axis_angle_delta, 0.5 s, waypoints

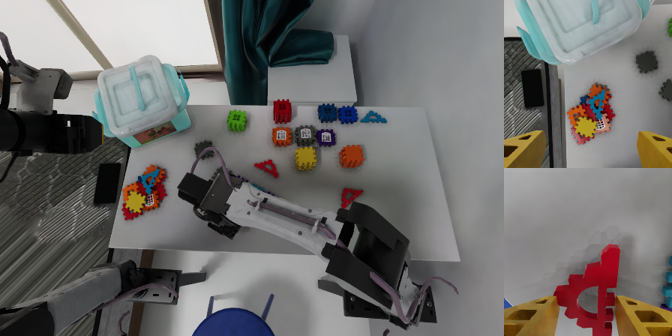R 170 76 40, 2 4 -100, 88 -47 0, 36. L 271 347 309, 47 -1 -88, -2 -100 0, 60. Camera 54 -5 719, 36 6 -93, 6 -100 -4

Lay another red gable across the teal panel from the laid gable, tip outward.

right position: -0.1 -0.1 -2.5; rotation: -0.92 0.40 0.04 2.6; gripper: 2.3
left position: 0.0 0.0 0.0; rotation: 0.70 0.69 0.16 0.1; gripper: 6.0
